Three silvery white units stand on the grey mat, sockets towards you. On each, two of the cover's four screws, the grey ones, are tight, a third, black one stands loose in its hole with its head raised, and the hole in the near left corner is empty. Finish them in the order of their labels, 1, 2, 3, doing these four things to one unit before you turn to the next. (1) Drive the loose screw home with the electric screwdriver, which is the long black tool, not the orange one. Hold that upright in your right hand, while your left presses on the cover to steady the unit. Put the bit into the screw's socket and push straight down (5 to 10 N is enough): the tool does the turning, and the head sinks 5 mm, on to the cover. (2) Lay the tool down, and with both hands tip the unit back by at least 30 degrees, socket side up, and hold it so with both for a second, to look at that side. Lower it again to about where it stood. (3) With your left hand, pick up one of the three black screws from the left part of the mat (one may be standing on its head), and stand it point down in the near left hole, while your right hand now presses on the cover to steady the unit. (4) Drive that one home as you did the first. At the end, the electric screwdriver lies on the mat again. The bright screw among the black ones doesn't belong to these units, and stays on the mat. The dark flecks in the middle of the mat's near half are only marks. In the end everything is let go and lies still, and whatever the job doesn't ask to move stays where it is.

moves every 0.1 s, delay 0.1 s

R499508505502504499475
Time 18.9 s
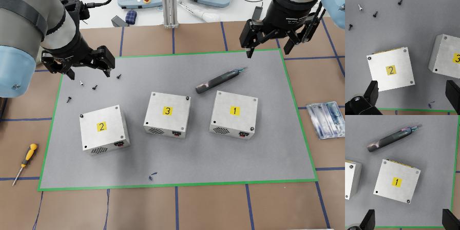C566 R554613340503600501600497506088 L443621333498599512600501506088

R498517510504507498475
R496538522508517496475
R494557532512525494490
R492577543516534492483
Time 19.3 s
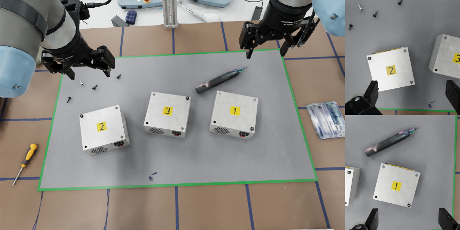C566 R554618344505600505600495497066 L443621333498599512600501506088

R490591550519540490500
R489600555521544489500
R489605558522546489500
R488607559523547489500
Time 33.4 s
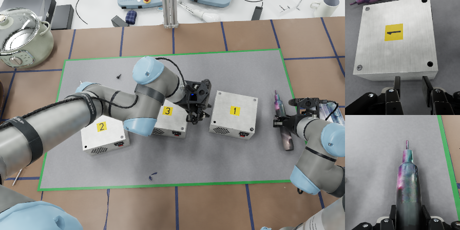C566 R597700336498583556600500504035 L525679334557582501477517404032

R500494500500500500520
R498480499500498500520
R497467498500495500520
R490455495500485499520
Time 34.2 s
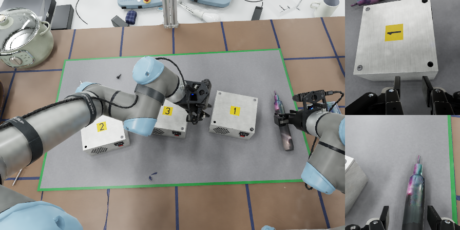C566 R593687334488584554597499523055 L525679334558582501477517404032

R449473474509434499500
R449482474513434500500
R451488475515435502500
R459492479515442503500
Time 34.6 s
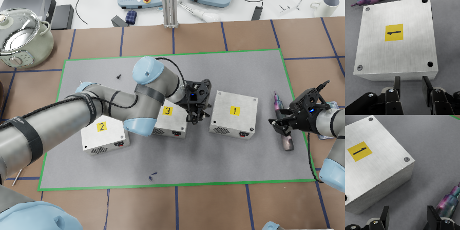C566 R580680327459581543567494574054 L525679334558582501477517404032

R466494483515449504500
R475496488513461504500
R483497491511470503500
R489499494507481502500
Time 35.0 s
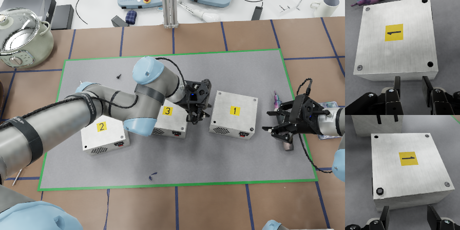C566 R572678323442575532533486593054 L525679334558582501477517404032

R494499497504488502500
R497500498502494501500
R499500499501497501500
hold
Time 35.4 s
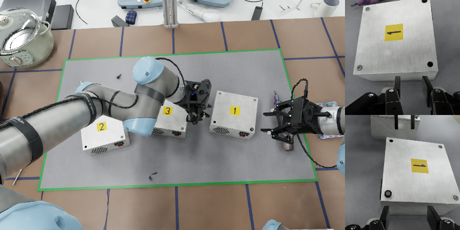C566 R570678322438573529524483596054 L525679334558582501477517404032

hold
hold
hold
hold
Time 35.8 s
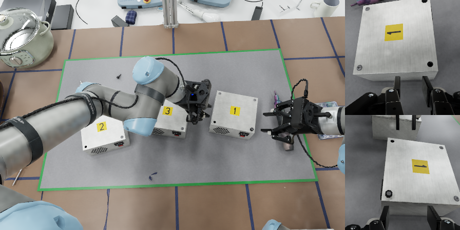C566 R570678322438573528523483596054 L525679334558582501477517404032

hold
R500509501500500500478 L500509500
R499519502500500500478 L499518500
R497530502500500500478 L502529499
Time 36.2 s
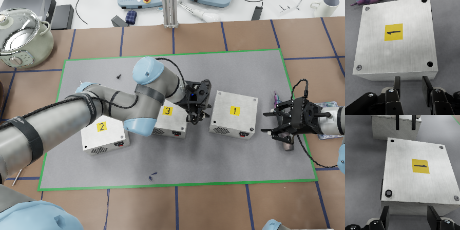C566 R570679322438573528523483596054 L525679333557582501477517404032

R494539502 L504538499
R490533502500500500485 L507532498
R487525502 L511524497
R489515501 L509515497
